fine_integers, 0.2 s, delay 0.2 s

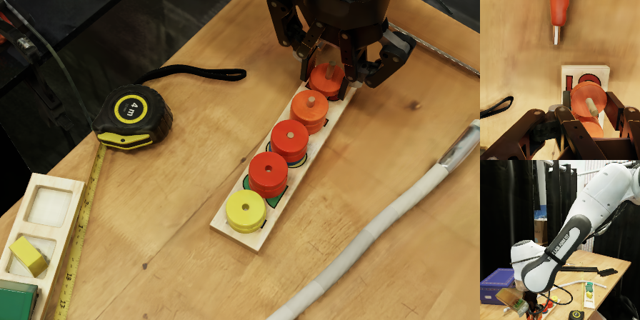R 521 296 43, 0 -2 -100, 98 21 -1, 35. Camera 708 -32 568, -32 34 -89, 73 69 0
52082,29634,4310,19611,24392,-263,3545

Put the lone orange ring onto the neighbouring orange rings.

52378,28983,9239,19766,24498,-105,26
